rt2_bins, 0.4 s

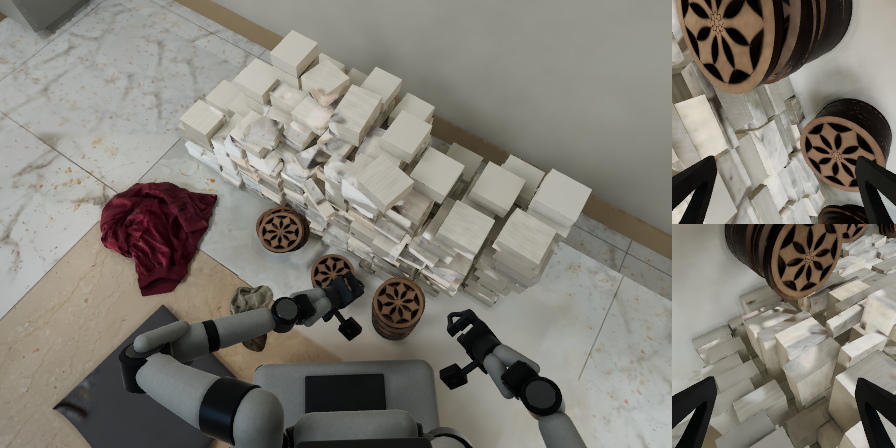R 227 -262 382, 55 17 -82, 57 64 52, 88. L 351 -13 242, 30 -51 -81, -40 70 -59, 89. Camera 44 42 1382, 41 -2 -91, -2 -100 1

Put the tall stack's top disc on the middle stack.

0 128 128 128 128 128 128 0 119 113 131 130 131 118 1
